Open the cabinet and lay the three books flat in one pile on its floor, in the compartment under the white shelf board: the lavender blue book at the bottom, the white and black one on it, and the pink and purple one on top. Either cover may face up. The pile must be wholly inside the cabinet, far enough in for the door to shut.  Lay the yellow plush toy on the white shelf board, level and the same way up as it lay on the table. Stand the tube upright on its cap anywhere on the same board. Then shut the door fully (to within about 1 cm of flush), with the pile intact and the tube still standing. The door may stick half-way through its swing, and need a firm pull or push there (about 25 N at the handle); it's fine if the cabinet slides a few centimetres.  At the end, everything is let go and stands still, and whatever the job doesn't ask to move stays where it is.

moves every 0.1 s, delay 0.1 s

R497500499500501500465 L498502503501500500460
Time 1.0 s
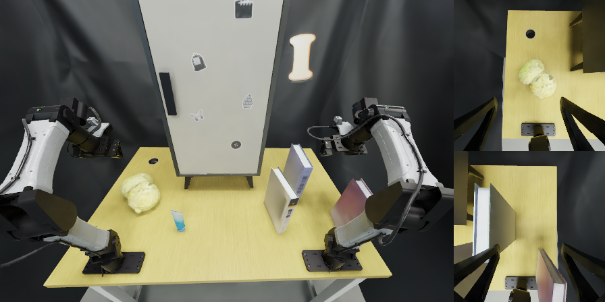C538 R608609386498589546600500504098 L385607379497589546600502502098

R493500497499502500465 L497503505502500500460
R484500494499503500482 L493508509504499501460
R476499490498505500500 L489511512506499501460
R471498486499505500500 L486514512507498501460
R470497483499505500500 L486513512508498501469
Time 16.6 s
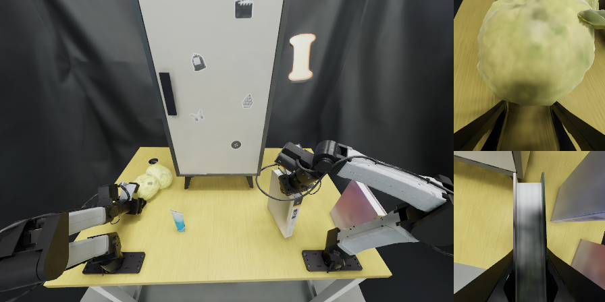C538 R556627356491591541596497529032 L395677376510569572599500486064

R505463513505491508490 L491476530513518501500
R507462510505490509490 L490477531512518501500
R507459507506490510490 L490478533511518500500
R507458505507489511490 L489480533511517500500
R505456501508488512490 L489482533510516499500
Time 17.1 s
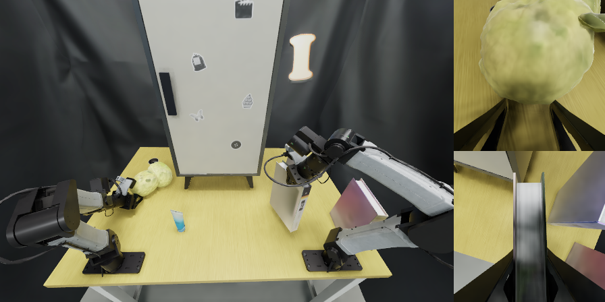C538 R561620359484592537593501536032 L389676383521568570596499473064

R505456499508488513490 L490485531508515499500
R505452495510489514490 L490486534507514498500
R505449493511490515490 L489486535507513498500
R505444491514492516490 L490487536507512498500
R506440490516494517490 L492488536507511497500
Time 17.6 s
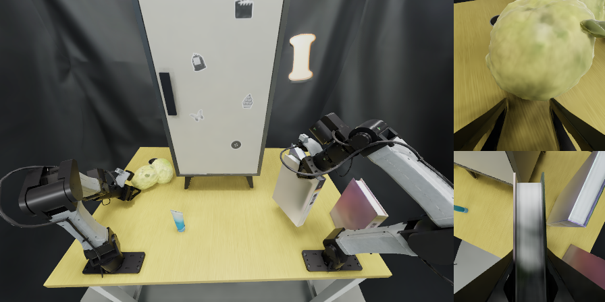C538 R568609358473589537590509543032 L382675395529568568592499461064

R501451493515495514490 L496488527506509497500
R500451492516496514490 L498488527506509497500
R498453493517497514490 L500488526506508497500
R499451495517499514490 L500489528507508497500
R497456499517499513490 L501489521507507497500
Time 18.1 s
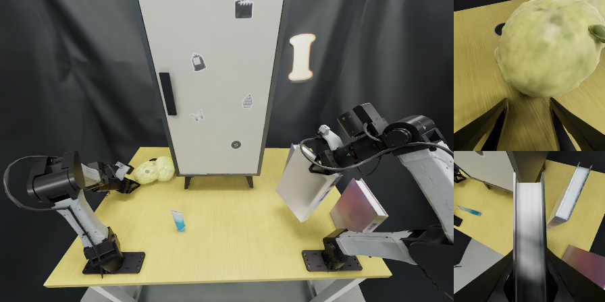C538 R573597353465582545589514544032 L378675404533567566590499456064

R495458500517499513490 L504490516506507497500
R494461501516499512490 L506490514506506497500
R494460502516499512490 L506490514506506497500
R494459503517499512490 L506490513506506497500
R493460504517499512490 L505490513506506497500
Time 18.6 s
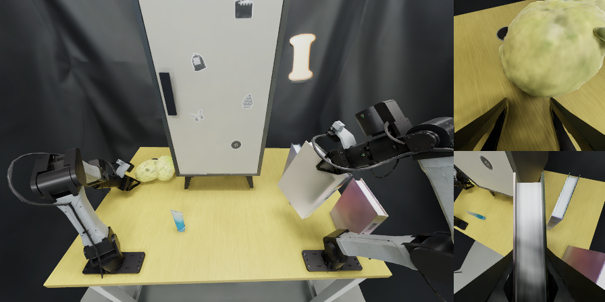C538 R575592349462578550589515543032 L377675408535567566589499454064

R492461504517498511490 L505490512506506497500
R492461505517498511490 L505490512506506497500
R493461506517499511490 L506490512506505497500
R492461506517499511490 L506490512506505498500
R491463507516498510490 L506490511506505497500
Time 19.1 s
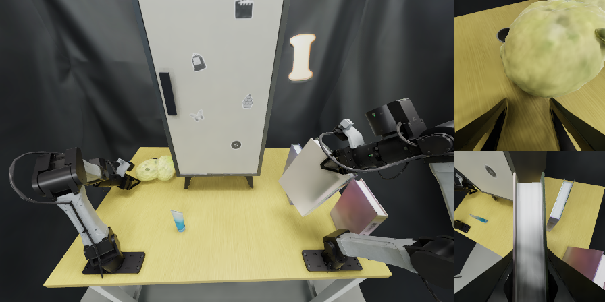C538 R576589348461575554589516542032 L377675409536567565588499453064

R491465508515498510490 L504490510506505497500
R491467509515498509490 L504490509506504497500
R490467508515498509490 L504490509506504497500
R489467509515497509490 L504490508506504498500
R490468510515498509490 L503490508506504498500
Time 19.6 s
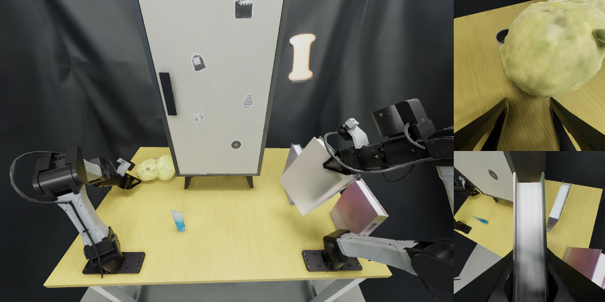C538 R577587346460573556589516543032 L378674410537566565588498452064

R492470511514499509490 L503492507505503499500
R491474512512499508490 L501495505504502499500
R492478513510499506490 L500497503
R492482512509499505490 L500499501
R494487511507500504490
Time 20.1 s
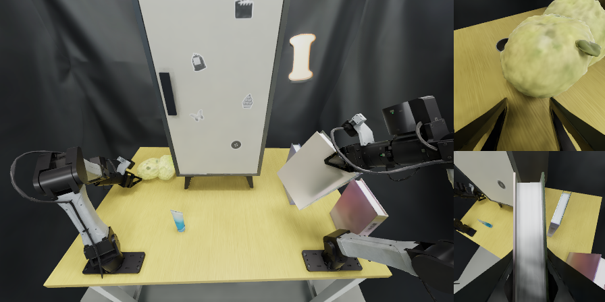C538 R576582346456567560588517545032 L379672412540562567586499449064

R496491510505500502490
R497494507503500501490
R498498505
R499500502
hold
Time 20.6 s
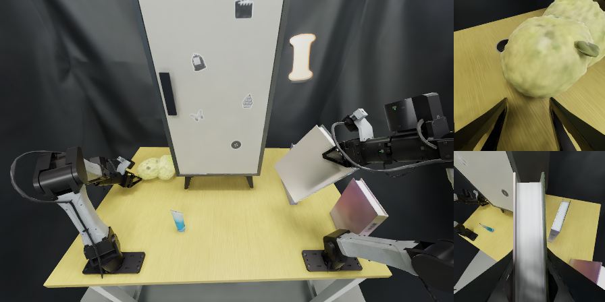C538 R575579349454562563587517546032 L379672412540562567586499449064

hold
hold
R502501500
R502501500
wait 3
R507489494505503502490 L502501494497501499500
R513476487511506505490 L504502489494502498500
R513477487510505505490 L504502489494502498500
R517472484513508505490 L501490487495502497500
